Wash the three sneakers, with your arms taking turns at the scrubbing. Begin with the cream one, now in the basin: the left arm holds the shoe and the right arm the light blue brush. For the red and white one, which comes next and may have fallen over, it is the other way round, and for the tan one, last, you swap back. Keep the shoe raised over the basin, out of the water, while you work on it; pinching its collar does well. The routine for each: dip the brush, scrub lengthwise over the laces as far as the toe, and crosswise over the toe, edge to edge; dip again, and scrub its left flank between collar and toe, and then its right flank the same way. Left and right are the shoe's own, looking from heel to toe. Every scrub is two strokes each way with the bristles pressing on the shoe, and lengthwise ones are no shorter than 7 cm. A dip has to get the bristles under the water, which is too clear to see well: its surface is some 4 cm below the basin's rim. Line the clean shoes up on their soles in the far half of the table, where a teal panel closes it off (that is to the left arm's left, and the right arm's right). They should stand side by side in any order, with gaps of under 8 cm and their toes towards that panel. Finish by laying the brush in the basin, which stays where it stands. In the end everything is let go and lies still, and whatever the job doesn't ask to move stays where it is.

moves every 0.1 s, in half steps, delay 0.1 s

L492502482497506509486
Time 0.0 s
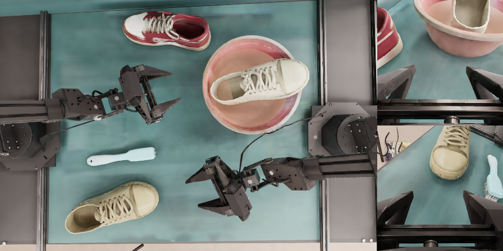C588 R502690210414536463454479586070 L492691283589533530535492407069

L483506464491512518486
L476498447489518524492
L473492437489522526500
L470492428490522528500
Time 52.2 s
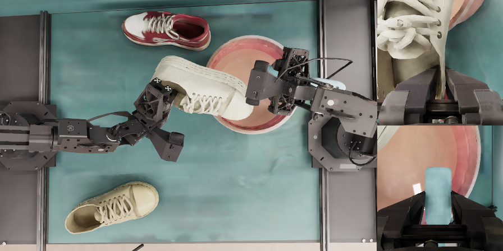C588 R551680292483591538511464593031 L493675275557565551472573438003

R469544534463514508490 L546508448483506505497
R468546531463514508490 L551510452483504505497
R467546528468514508490 L560510456483504505497
R465546526470512506490 L565510460485504505497
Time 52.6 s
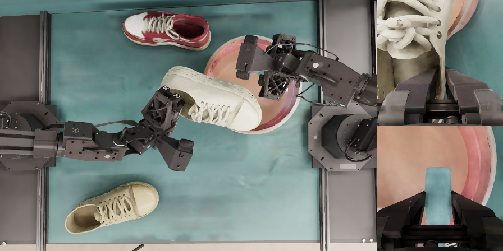C588 R548690297485597517518486597031 L498673268556570544471567431003

R467542520476510506490 L570510463484504503497
R471536517482508508490 L572510466484502503497
R480528514491506507490 L575508469484502503497
R485520512497504508490 L575506474485502501497
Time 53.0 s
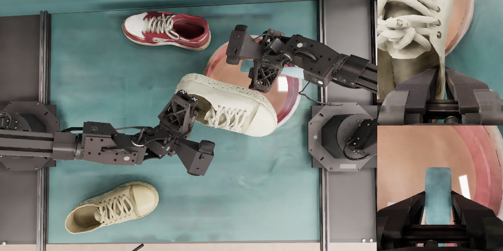C588 R545698298485599503523500597031 L505673264554574539471560425003

R490508511500504506490 L575506480485500501497
R493500508 L576506483485500501497
R495484509 L555506490489500500497
R495470509 L531506492494500500497
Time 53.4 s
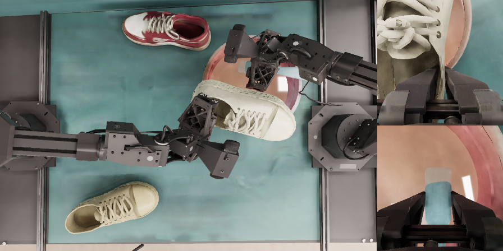C588 R544701299484599501524503597031 L516671261552579532472551419003

R495458507497504509490 L517508493496500501497
R494448511493506514490 L513510492493500502497
R497444509487510519490 L513508494493498502497
R499440508484512522490 L514508496493498502497
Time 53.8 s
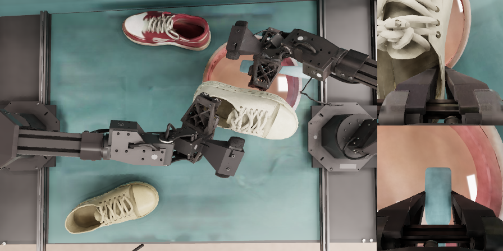C588 R544697299483598496525508596031 L517671260550581530474547416003

R502438507479514524490 L515508499493498502497
R501438504475514527490 L515508501494496500497
R503438503472516530490 L514510503493496502497
R503438503472516532490 L513510505493496502497
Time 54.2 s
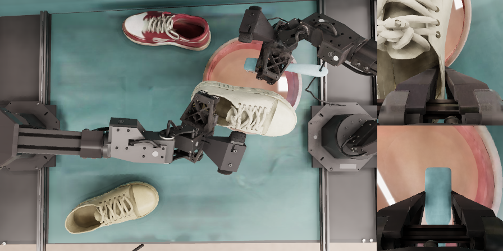C588 R546691298474595484530523593031 L516670260548583529477544413003

R506438502472516532490 L514508509493494502497
R506436502471516534490 L516510510493494502497
R509438499470514536490 L515510512491494501497
R511440500470514536490 L512510513493494502497
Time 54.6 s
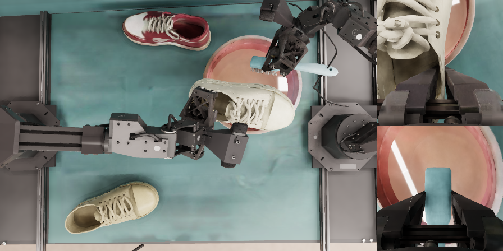C588 R548683297458585469532546583031 L515670262544585528481539410003

R513442498468514535490 L512510513493494502497
R515446495468514535490 L514510514493494502497
R515448493468514535490 L514510514491494501497
R515450493469514534490 L516510514492494499497
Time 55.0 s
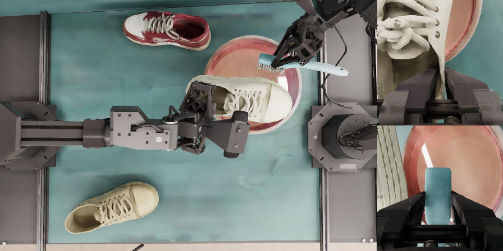C588 R551673296439565455526570567031 L514670265540588526486533407003

R508464496481510525490 L518510509
R508468496483510524490 L518512509496498499497
R506472494483508524490 L517512506496498501497
R510472497481510523490 L517510506496498501497
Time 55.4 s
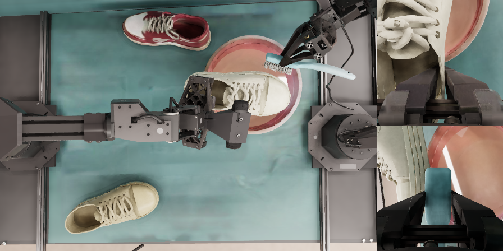C588 R554668295429550450519582554031 L513670267538589524490530405003

R506480502488508517490 L517510506
R504482501490506516490 L519512507498500499498
R503482499490506516490 L519510507497500497498
R504482499488508517490 L519512507496500499498
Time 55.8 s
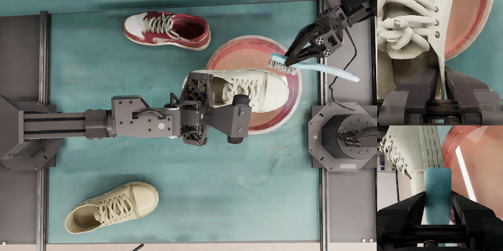C588 R555665294424540448514587546031 L513669269536590523492528404003

R508482501487508519490 L519510507496498499498
R506484500488508517490 L519510507
R503486503493508513490 L520512505
R499492502497506508490 L519510500
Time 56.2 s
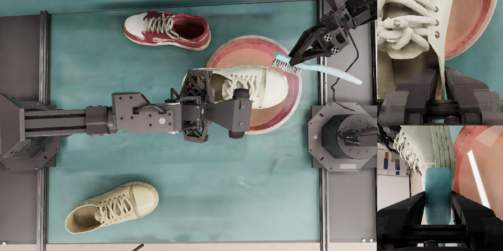C588 R556662293420530448509592539031 L512669270535591522495526403003

R499494504500504506490 L520510499
R499496504500504506490 L520510499
R499496504502504507490 L520510499
R499496504502504505490 L515508499
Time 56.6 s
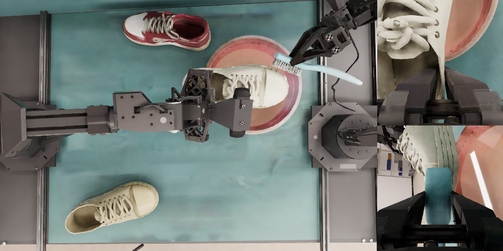C588 R556662293420528448508592538031 L513670270535591522495525403003

R499496504 L511506498
L507500498
hold
hold
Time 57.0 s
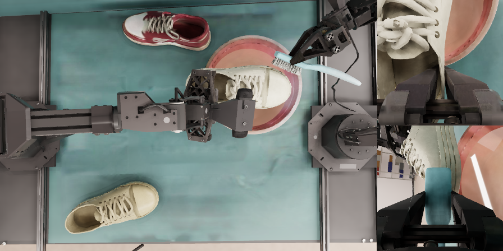C588 R556662294418527449507592538031 L515671270536591522494526403003

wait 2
R493498508498498499490
R484498515493496495490
R480508491495496496490
R475520463
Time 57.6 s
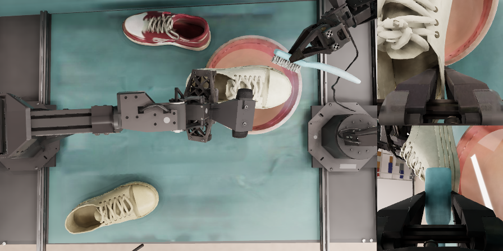C588 R556661295418527449508592537031 L515671270537590522494526404003

R473518469497494497490
R471506485499490496490
R451500500498476493490
R430500507495462490490 L500498506
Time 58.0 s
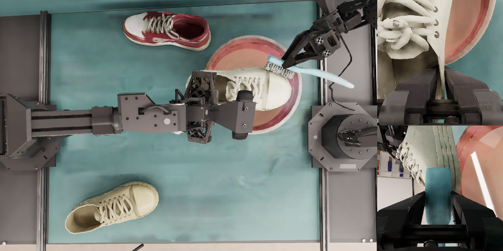C588 R552663292420529447509593537031 L515671269536591521494525403003

R416504502494456487490 L501498504
R411506494496456488490 L500498506
R430506488497466490490 L500498506
R433506485498474493490 L500498506
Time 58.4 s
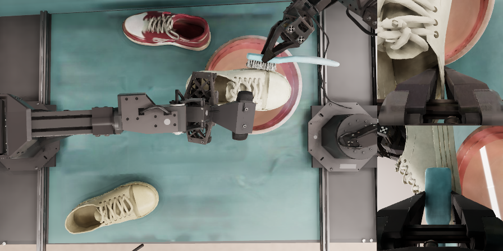C588 R540664295435531431507593536031 L515671269536591521493525403003

R429508485500480494490 L500498506
R435506485499484496490 L500500506
R448506484499488497490 L498500506
R476502485500492500490 L499500504
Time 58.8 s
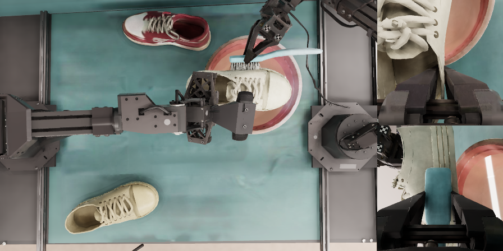C588 R530665295442533425506593536031 L515671269537591521493526404003

R498498487 L498500506
R527496489502502501490 L498500506
R552494491501506503490 L497500503
R573494492504518506490 L497500503
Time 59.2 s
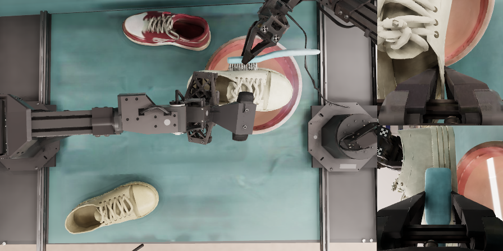C588 R531665294441531425506594535031 L515671269537590521492526404003

R584492492504526506490 L495502509
R563494491504522506490 L495502507
R559496485504524506490 L496500505
R562498475504530508490
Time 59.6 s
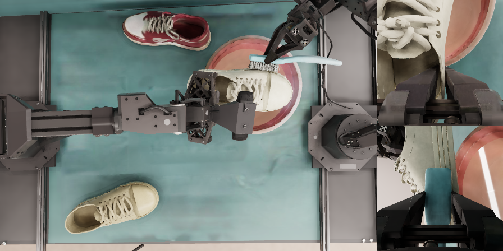C588 R543664294430530435507593536031 L515671269537590522493526404003

R556502475502526505490
R542504479501516504490
R511504487500502500490
R490504492499492497490
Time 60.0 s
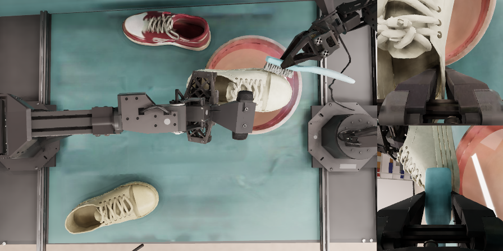C588 R552663292418527449508593536031 L515671270536591522493526404003

R460502499496474492490
R437502505496460488490
R416504498494454487490 L505498493
R407506486496452488490 L505498493
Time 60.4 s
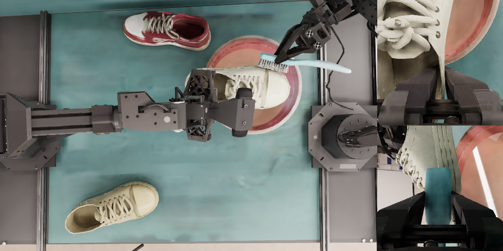C588 R547664295426530440508593536031 L514671271535591522495525403003

R428506483497464490490 L506496496
R431506480498472493490 L506496496
R426508480498478493490 L503498497
R435508479498482495490 L503498497
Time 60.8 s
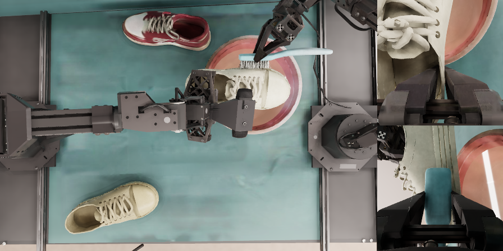C588 R535664295438532428507593536031 L514671270536591521494525403003

R447506477499486497490 L503498499
R473502480501490498490
R496500482501494498490
R525496483500500500490
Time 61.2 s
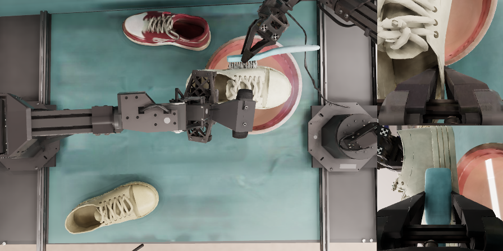C588 R530665295442532426506593536031 L515671270537591522494525403003

R550494486501504503490
R570494487502516505490
R582494489504524506490 L494502506
R563494489505520504490 L494504506
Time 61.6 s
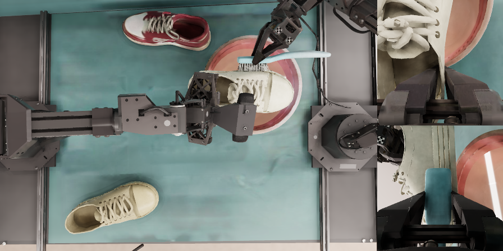C588 R538664294435530430506593535031 L516671269538590522492526404003

R559498483504524506490 L494504506
R557500478504528508490 L497502501
R548502479502522505490
R535504480501512503490
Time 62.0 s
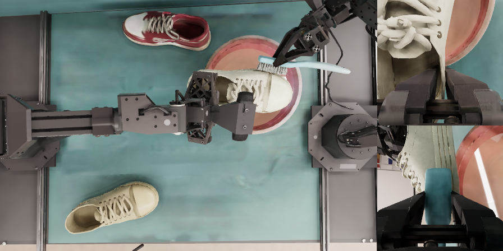C588 R549663293422528444508593536031 L515671269537590522493526404003

R526504480499506502490
R519500494
R514496507
R509494512499494497490
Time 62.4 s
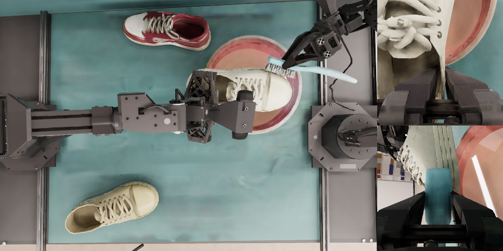C588 R553663292418527450508593536031 L515671270536591522494526404003

R504494512499494497490 L501498496
R504496512 L501498490
R504496514 L503500486
R505496517 L503500486
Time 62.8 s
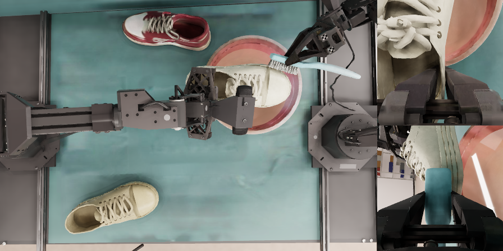C588 R554662293419527448508593537031 L515671272536591522495526403003

R506496519 L503500486
R505494521 L503500486
R503496516 L501500490
R501500509 L501500490
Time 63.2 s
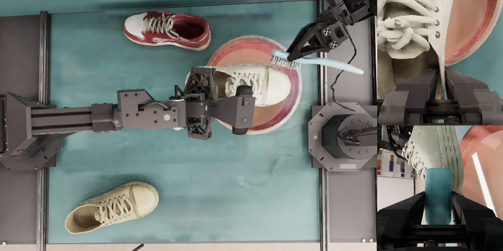C588 R555661295419527448507593537031 L515671272536591522495526403003

R500502506 L501500490
R500502506 L503500491
R501502504 L502500494
R501502504
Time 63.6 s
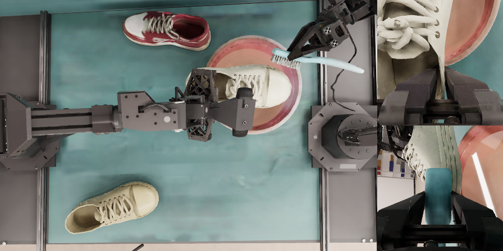C588 R555661296419527448507593537031 L515671271536590522495526404003

hold
hold
hold
hold
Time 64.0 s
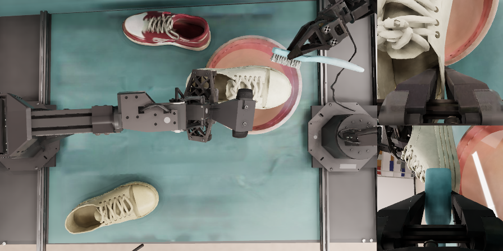C588 R555661297420527447508593536031 L515671270536591522494526404003

hold
R499494497510500495490 L496502499499500502498
R499488496520498490490 L492506497499502504498
R498480493532498488490 L490508499498502506498
R496476488536496487490 L487512502497502508498
R495474485540496484490 L484514503497502508498
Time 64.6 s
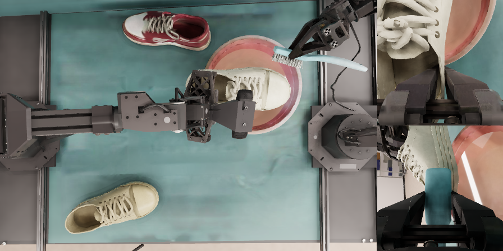C588 R555660297422538451514588546031 L514671270536591521492525403003

R493476483540494484490 L483514507497500508498
R494478481542494483490 L483510511495500507498
R494478476542494483490 L484508515496498505498
R494480476542494483490 L484506522498498506498
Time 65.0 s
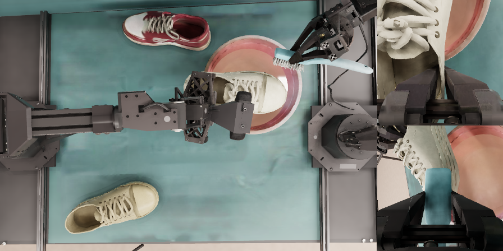C588 R555657294427554458520575563031 L513673269533592518490523403003

R494480476542496483490 L484502520498498506498
R492482476544496484490 L484500520
R492482476544494484490 L486498522497498503498
R492484476544492484490 L488496523
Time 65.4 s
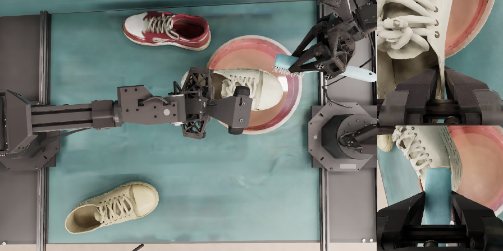C588 R554654290436571471525555579031 L512674271531593517489521403003

R493484478545492486490 L487494525497498503498
R495486479545492486490 L487490525
R495488479545494488490 L491488524
R495490479543492488490 L495484526498498499498
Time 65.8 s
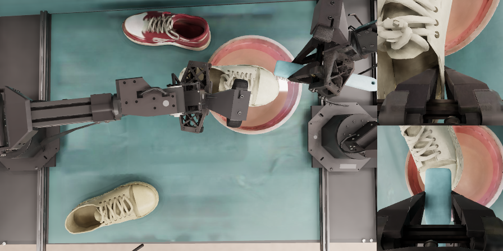C588 R554651285446584490526527593031 L510674274529595515488519403003

R494492481542490489490 L498480525
R495496483542490489490 L498480525
R495498483544490490490 L499480527498498499498
R495502485542490489490 L499480527
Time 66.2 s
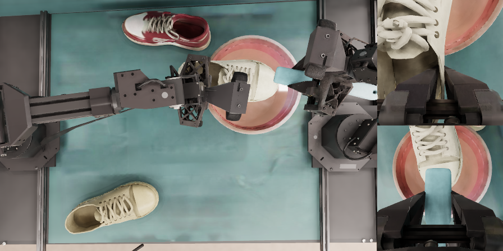C588 R553649281453588509522502598031 L509673277528595515488519403003

R495502485541488491490 L501482528
R494504487541488491490 L502488524
R494506487543488492490 L501488526
R491506488543486492490 L502492524498498499498
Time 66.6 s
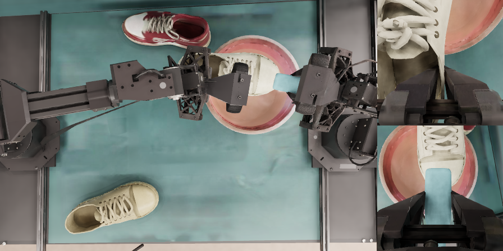C588 R553649278457586527515477596031 L509669280529595514488519402003

R491506488544486495490 L505494523
R491508488544488495490 L503496522
R489508488544486495490 L503496522497500501498
R489510488546486495490 L505500521
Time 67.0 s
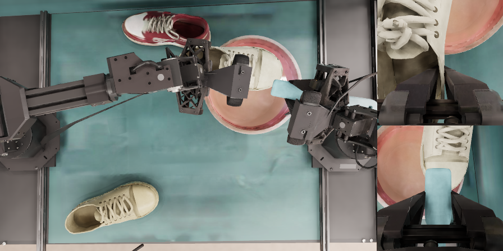C588 R552650275458579544507454589031 L509667283530594514488518402003

R489512490546488495490 L505500521
R489514488548488496490 L506500519496500499498
R488514487548488496490 L507498517
R488514487550488497490 L507496515
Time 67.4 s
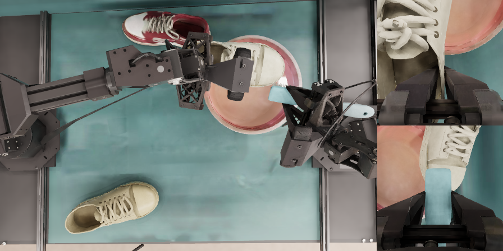C588 R551652272457567561501433574031 L510665285531594513487517402003

R489514490549488498490 L509494512498500499498
R489516490549488498490 L508496507498502499498
R489514488549488498490 L508496507
R489514488551488499490 L511496506496502499498
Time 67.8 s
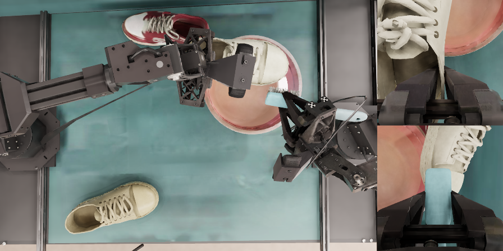C588 R550655270454549574496416554031 L511662286533594512486518403003

R489514488551488501490 L511498504496504499498
R489512488551488501490 L510498501
R491512488551488501490 L511496500496504499498
R494508492534490501490 L508500501
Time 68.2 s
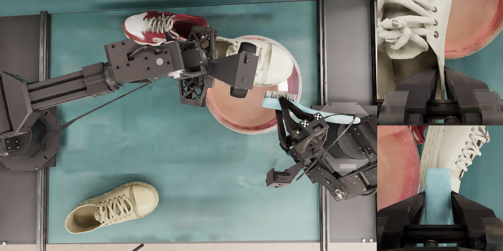C588 R549657268451528583493404528031 L512660285534593510484517403003

R494506494532488501490 L509502499
R494508494538488501490 L511502500497502501498
R494506492532490501490 L509502499
R496506492532488501490 L510502497497502501498
